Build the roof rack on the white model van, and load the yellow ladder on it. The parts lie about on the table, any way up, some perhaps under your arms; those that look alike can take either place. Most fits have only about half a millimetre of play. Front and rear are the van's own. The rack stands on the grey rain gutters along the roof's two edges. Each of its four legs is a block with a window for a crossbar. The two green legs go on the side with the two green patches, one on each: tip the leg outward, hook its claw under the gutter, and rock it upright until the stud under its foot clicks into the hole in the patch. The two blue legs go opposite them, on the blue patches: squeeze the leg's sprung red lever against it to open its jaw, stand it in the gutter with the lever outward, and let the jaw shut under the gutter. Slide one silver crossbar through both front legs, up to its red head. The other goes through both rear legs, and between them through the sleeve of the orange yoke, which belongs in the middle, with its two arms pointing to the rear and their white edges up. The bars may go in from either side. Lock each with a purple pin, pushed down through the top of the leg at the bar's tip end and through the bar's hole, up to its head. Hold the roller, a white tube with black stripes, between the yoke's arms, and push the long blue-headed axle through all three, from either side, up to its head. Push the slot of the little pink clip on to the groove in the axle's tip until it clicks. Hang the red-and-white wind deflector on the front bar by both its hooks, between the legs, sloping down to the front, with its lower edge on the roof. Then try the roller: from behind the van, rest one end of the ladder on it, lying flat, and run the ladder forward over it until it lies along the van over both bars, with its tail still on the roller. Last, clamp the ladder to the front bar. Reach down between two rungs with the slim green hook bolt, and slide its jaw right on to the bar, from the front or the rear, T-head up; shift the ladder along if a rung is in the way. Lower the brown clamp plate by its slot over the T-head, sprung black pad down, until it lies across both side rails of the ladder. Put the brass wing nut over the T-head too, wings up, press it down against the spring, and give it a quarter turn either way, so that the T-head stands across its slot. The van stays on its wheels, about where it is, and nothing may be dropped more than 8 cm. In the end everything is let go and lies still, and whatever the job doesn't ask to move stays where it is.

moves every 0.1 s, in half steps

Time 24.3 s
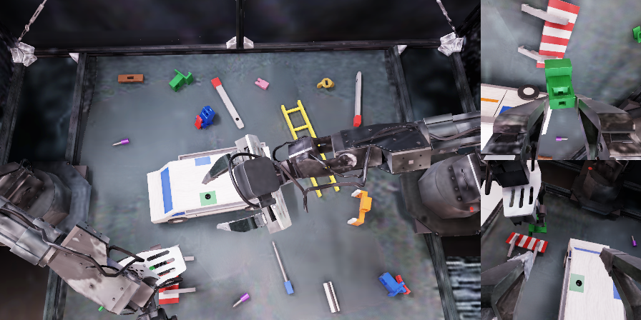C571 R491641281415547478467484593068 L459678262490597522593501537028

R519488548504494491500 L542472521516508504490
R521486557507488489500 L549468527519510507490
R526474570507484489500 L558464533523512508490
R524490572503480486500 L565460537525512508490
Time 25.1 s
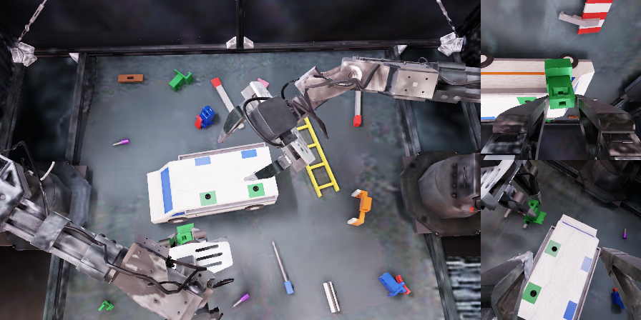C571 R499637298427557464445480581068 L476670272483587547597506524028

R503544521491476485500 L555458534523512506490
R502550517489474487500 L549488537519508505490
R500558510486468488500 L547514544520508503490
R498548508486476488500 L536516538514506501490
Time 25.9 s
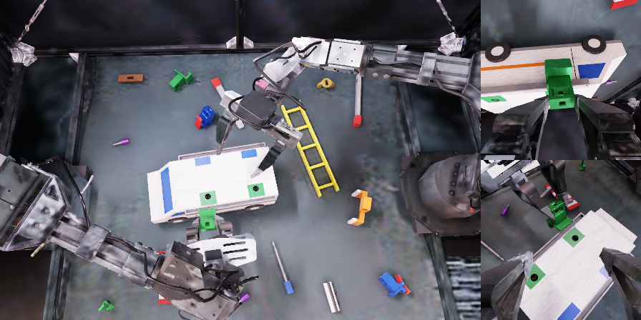C571 R500653300453557432416495554068 L487672280483577561598510516028

R483566502471464499500 L505484512
R481560503472468503500 L505484512
R485542502479478503500 L505486512
R484534504483484502500 L505486512
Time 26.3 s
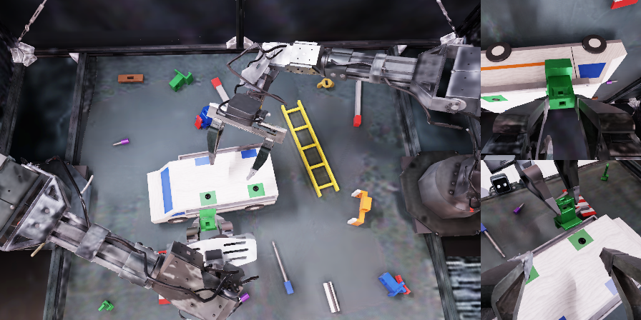C571 R498662300466547419408499538068 L487672280483577561598509516028

R485530502487488503500 L503486511
R487530503487490503500 L502488509
R488526505489492501500 L501490511
R490522506489494501500 L502488509
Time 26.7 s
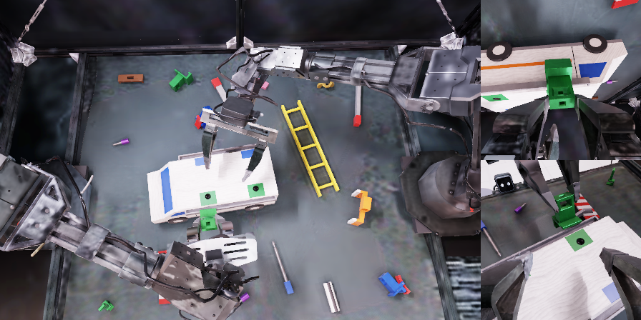C571 R495666300470543415405498532068 L487672280483577561598509515028

R493520504491494502500 L501488511
R495518505491494502500 L501490511
R495516505492496500500 L502490509
R495516505492496500500 L502490509
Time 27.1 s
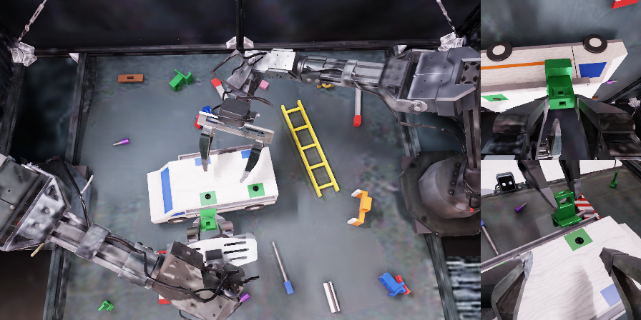C571 R494668300472540413404498529068 L487672280483577561598509515028

R495516505492496500500 L501490511
R497510505494498501500 L502490509
R499506506 L502490509
R499504506 L501490511
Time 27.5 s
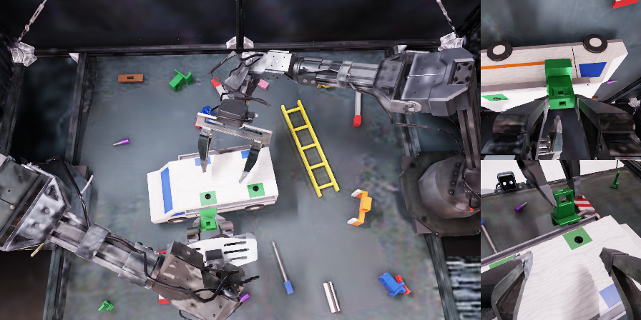C571 R494669300473539412404497528068 L487672280483577561598509515028

R499504506 L501490511
R499504506 L501490511
R501506504 L501490511
L502490509
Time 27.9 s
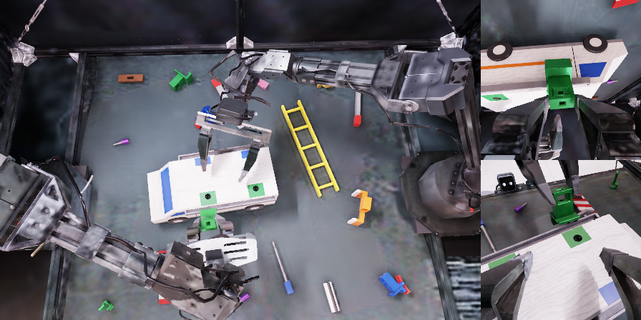C571 R494670301473538411404498528068 L487672280483577561598509515028

L501490511
L501490511
L501490511
L501490511
L502484515502494499490
L503474521504492499490
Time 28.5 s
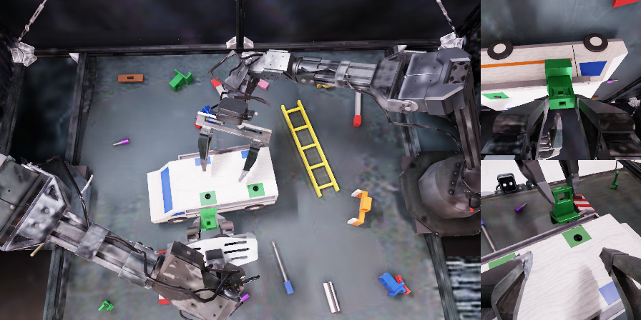C571 R494670301473538411404498528068 L488670281483577562598508517028

L503472528506490499490
L502476515504492501490
L499486494
L499496489
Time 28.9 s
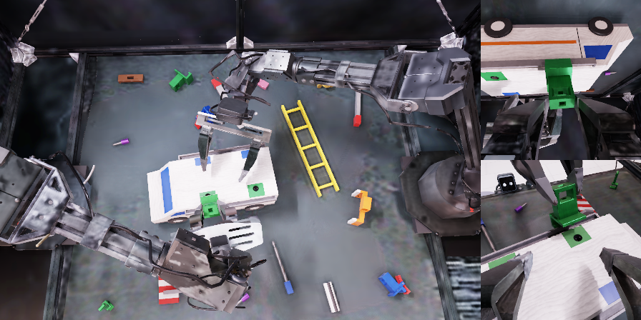C571 R494670301473538411404498528068 L488666285480575563597508522028

L498500491
L499504489
L499506487
L499504489
L499504489
L500504492
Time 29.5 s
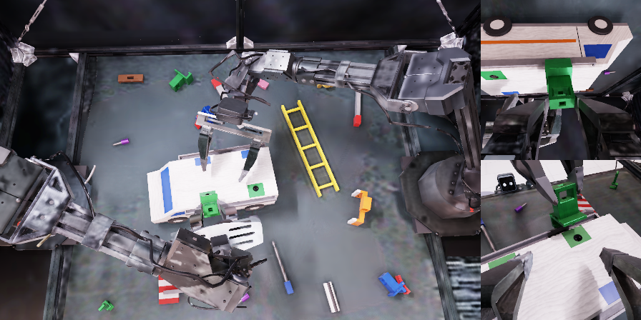C571 R494670301473538411404498528068 L488666285479575563597508523028

L499502494
L501500496
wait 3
L499502496
L499504494498502501490
